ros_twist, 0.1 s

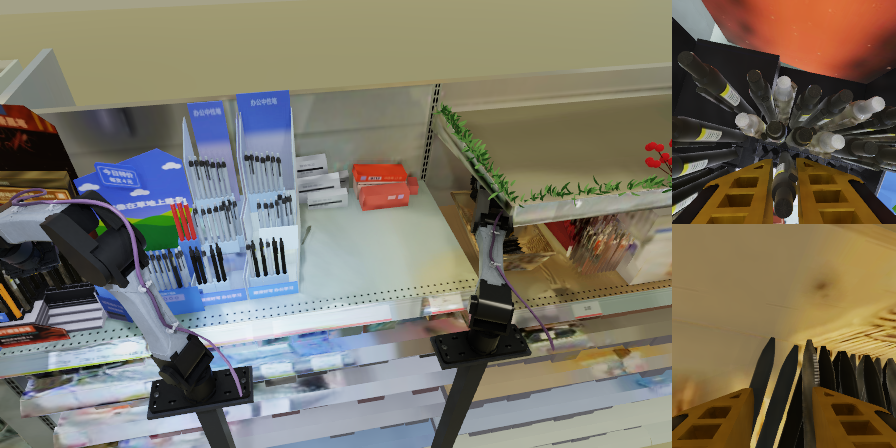R 453 -624 33, -22 -58 -79, -96 -1 28, 30. L 288 642 286, 54 13 -83, 24 -97 0, 9. Camera -507 117 1004, 74 -13 -66, -18 -98 0

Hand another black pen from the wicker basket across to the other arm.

right_twist: {linear: {x: 0.000, y: 0.000, z: 0.000}, angular: {x: 0.00, y: 0.00, z: 0.00}}
right_gripper: {position: 0.031}
left_twist: {linear: {x: 0.000, y: 0.000, z: -0.023}, angular: {x: 0.01, y: 0.00, z: 0.05}}
left_gripper: {position: 0.000}
